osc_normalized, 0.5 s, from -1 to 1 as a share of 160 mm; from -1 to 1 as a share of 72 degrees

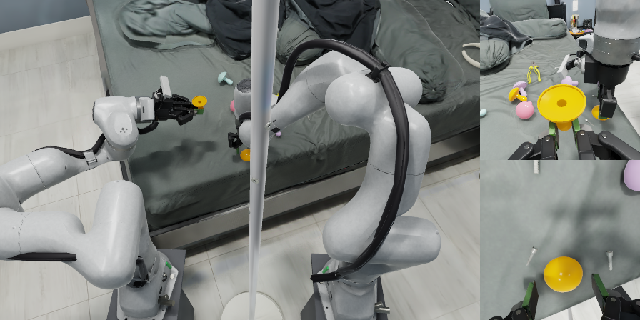R 463 7 34, 1 0 -100, 7 -100 0, 72. L 526 180 193, 32 -90 -31, -94 -34 3, 21. Camera -313 -7 1138, 55 3 -83, 4 -100 -1

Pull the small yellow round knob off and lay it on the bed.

[0.122, -0.245, 0.298, 0.005, -0.002, 0.053, 0.12, 0.000, 0.000, 0.000, 0.000, 0.000, 0.000, 0.99]
